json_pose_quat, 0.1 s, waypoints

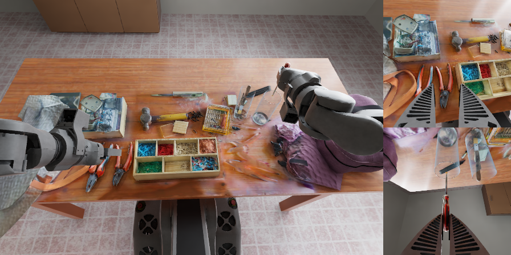R 689 -326 268, 86 -22 -47, 25 97 1, 14. L 466 254 140, 38 -14 -92, -11 -99 10, 59. Camera 188 22 742, 52 -5 -85, -4 -100 3
{"right": {"position": [0.689, -0.326, 0.268], "rotation": [0.513, 0.111, 0.849, -0.064], "gripper": 0.014}, "left": {"position": [0.466, 0.254, 0.140], "rotation": [0.062, 0.978, -0.042, 0.195], "gripper": 0.059}}

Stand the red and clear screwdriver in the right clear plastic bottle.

{"right": {"position": [0.686, -0.327, 0.251], "rotation": [0.510, 0.117, 0.850, -0.064], "gripper": 0.000}, "left": {"position": [0.466, 0.253, 0.139], "rotation": [0.064, 0.978, -0.045, 0.194], "gripper": 0.060}}
